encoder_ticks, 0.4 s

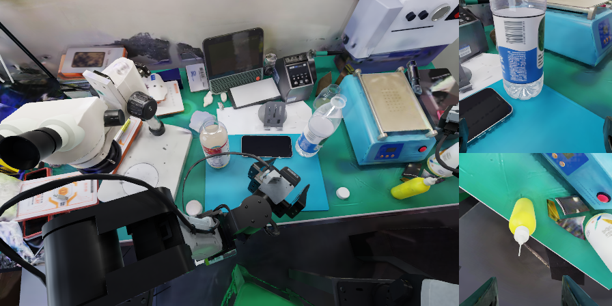R joints -22 91 88 -87 2 -70, 253 -414 197, -1 -4 -100, 75 -67 2, 46. L joints -65 120 42 67 -22 -5, 262 -103 78, 72 -66 -19, -67 -74 2, 98. Camera 78 31 596, 42 2 -91, 4 -100 -1
1802,3084,3053,1058,2072,1257,46,1305,3416,2521,2807,1795,1986,98

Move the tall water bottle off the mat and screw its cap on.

1862,3069,3021,1058,2069,1173,52,1409,3435,2643,2709,1978,2036,98
